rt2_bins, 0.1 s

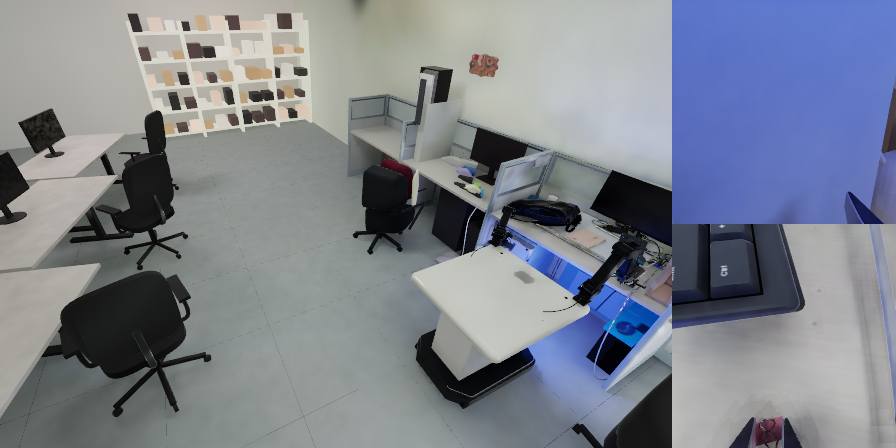R 416 -340 330, 81 13 -58, 15 -99 -1, 16. L 393 433 118, 90 -4 -44, -44 -1 -90, 88. Camera -1858 -800 1719, 38 74 -55, 89 -45 0

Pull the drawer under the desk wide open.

0 123 129 132 128 128 128 254 133 130 134 131 121 129 0
